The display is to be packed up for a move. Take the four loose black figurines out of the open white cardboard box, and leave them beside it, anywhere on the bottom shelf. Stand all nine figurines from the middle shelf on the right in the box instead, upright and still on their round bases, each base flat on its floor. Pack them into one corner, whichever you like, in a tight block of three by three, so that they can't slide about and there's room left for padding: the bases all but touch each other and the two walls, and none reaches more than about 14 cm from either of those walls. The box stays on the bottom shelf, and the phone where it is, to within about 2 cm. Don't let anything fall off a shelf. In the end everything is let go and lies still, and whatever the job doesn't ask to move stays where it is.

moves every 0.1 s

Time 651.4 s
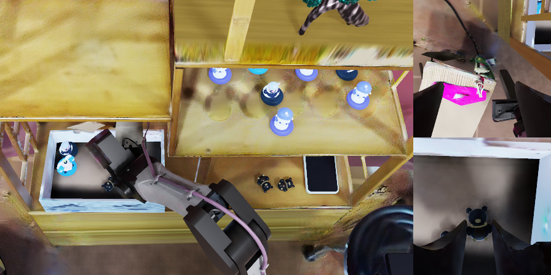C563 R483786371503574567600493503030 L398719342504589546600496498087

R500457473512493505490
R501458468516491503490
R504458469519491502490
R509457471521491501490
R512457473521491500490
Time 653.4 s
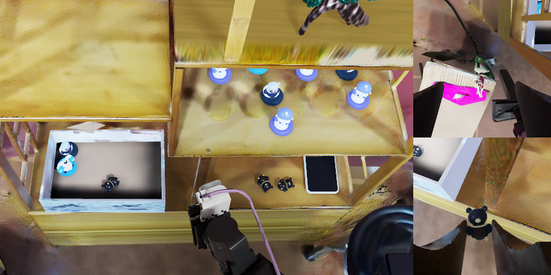C563 R524769340473543586595497531030 L398719342504589546600496498087

R532513499496505497490
R531515500495505497490
R529514501495505497490
R527515502494504497490
R524515504493504497490
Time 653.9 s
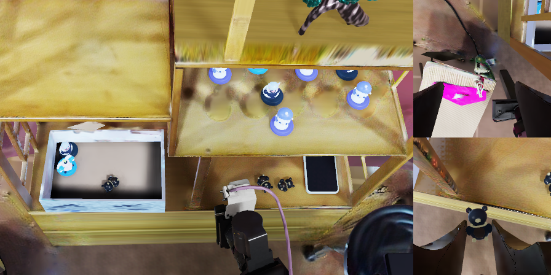C563 R539775341488551585599496516030 L398719342504589546600496498087

R522516510494504498490
R519514514495503499490
R515509519497502499490
R512506521499502499490
R510498530502503500490
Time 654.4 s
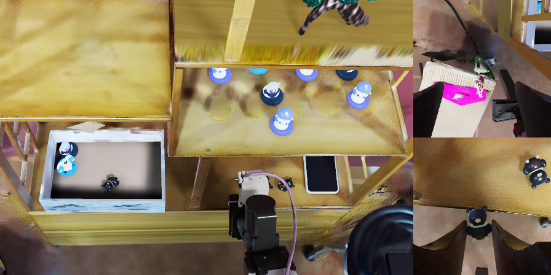C563 R549784347498560580600495506030 L398719342504589546600496498087

R510493535504505500490
R507487535506504500490
R505487533507503500490
R505489530506503500490
R505491527505504500490
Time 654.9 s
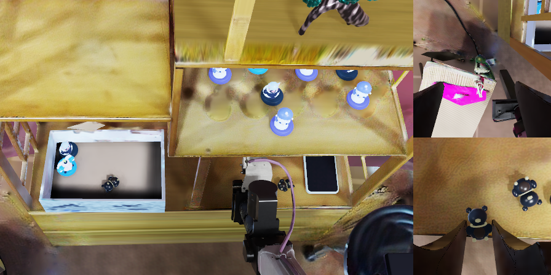C563 R551787356502559581600495501030 L398719342504589546600496498087

R505490524505503500490
R504489522506503500490
R503490520506503500490
R502492519505502500490
R502493517504502500490
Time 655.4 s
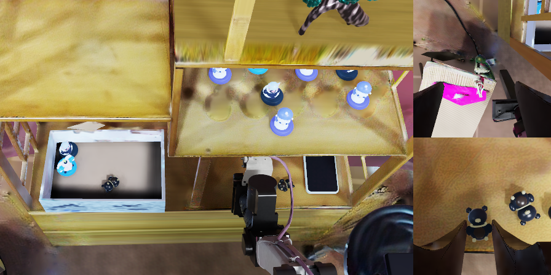C563 R552788360504557582600496498030 L398719342504589546600496498087

R502495515504501500490
R502497513503501500490
R502498510
R502497507
R502497505
